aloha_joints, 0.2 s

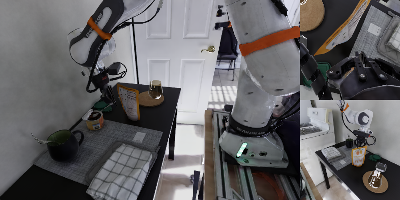R joints 3 28 -6 -106 1 116 -25, 555 -24 118, -31 -1 -95, -36 93 11, 14. Camera 183 508 534, 28 -80 -54, -95 -31 -4
[0.053, 0.489, -0.098, -1.844, 0.016, 2.027, -0.437, 0.16]

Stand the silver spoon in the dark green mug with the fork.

[0.103, 0.533, -0.120, -1.755, -0.069, 1.914, -0.364, 0.01]
